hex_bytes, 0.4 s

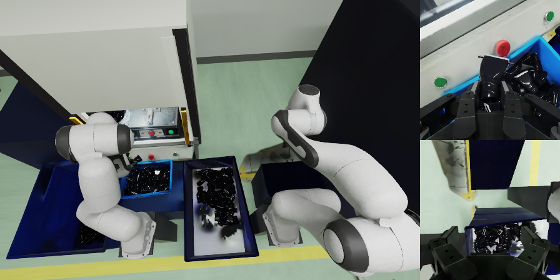R 339 832 469, 1 100 -4, 4 -4 -100, 85. L -530 1146 480, 24 90 37, 87 -3 -49, 29. Camera 1128, -2 87 49, 100 2 0

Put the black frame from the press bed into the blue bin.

80080080080080080000061C93084F7D372A856FF1
